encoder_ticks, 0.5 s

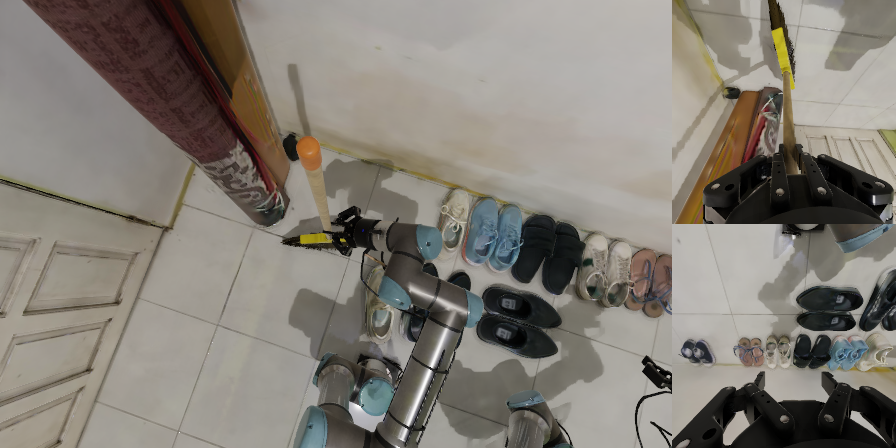R joints 45 -127 111 -96 -70 -42, 373 -360 423, 49 -1 -87, -1 100 -2, 88. L joints 85 -97 90 -73 -40 -105, 433 602 450, -6 77 -64, -100 -9 -2, 22. Camera 303 536 1481, 14 5 -99, 32 -95 0
2556,598,3312,960,1249,1570,88,3013,948,3069,1221,1588,851,22

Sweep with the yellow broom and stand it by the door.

2556,598,3312,960,1249,1570,88,2974,1194,2822,1185,1614,837,0
